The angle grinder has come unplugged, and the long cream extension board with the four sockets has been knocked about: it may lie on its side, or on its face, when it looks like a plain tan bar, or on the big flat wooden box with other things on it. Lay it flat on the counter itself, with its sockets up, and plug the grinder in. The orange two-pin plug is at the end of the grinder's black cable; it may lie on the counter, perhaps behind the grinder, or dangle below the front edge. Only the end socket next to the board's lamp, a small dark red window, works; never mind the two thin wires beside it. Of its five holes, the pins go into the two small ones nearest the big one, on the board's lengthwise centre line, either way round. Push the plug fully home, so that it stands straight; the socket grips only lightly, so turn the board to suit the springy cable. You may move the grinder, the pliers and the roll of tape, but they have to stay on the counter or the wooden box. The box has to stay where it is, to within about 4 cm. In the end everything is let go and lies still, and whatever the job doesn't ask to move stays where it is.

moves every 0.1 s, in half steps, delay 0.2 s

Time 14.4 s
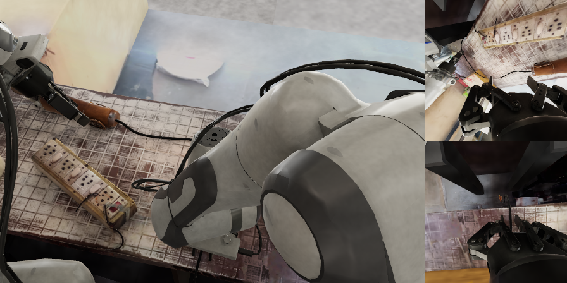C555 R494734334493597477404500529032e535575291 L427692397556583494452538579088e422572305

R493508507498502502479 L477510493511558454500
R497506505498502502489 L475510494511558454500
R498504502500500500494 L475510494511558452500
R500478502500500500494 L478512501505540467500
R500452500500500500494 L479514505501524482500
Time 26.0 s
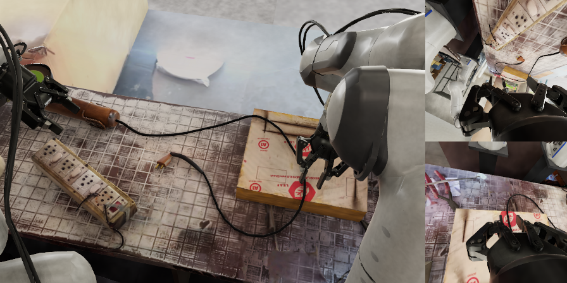C555 R555719370469579447405478522040e557589315 L423692393575556466515536592088e412583329

R513430520
R500410528499510496540
R488398530499520492540
R452422528498544484540
R417448525497564478535
R386474522496578474525
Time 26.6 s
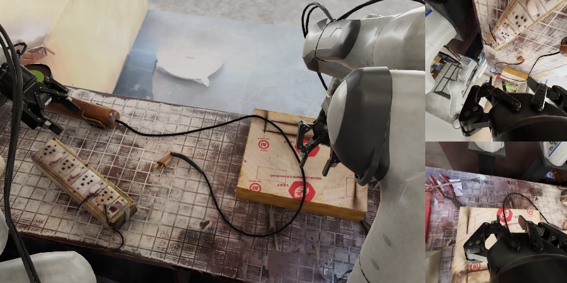C555 R555710376470582451405480526057e556587312 L423692393575556466515536592088e412583329

R376492521497584470516
R373498517499588468507
R375496517499590468500
R377494517501592467500
R381492518501592467500
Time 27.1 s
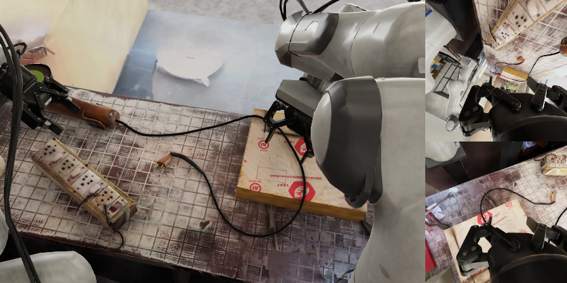C555 R536707382466588466424496565087e549582305 L423692393575556466515536592088e412583329

R381492518501592469500
R383492518501592469500
R383494518501592469500
R388496519501590469500
R394500520501588469500
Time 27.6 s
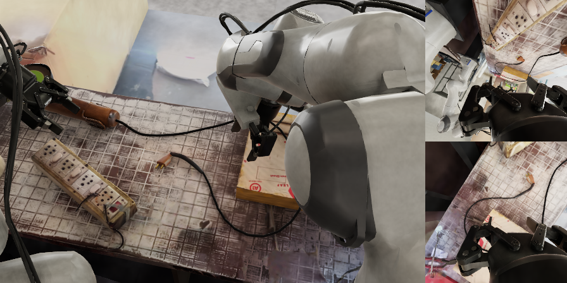C555 R513707388474595485469506595087e541578298 L423692393575556466515536592088e412583329

R396504524501586469500
R403520525500582472500
R406538531500578474500
R413566540498570476500
R420590545499562478500
